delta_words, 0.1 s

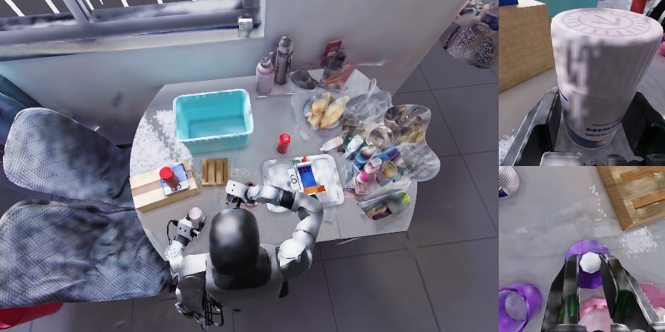R -68 1019 282, -60 78 17, 29 2 96, 17. L -203 1038 215, 43 21 88, 90 -1 -44, 46. Camera 1068, -1 93 37, 100 1 0

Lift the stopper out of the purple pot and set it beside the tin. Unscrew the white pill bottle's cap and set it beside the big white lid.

R left 2 down 2 away 6 tipaway 1 tipleft 1 close 17 L right 0 close 46
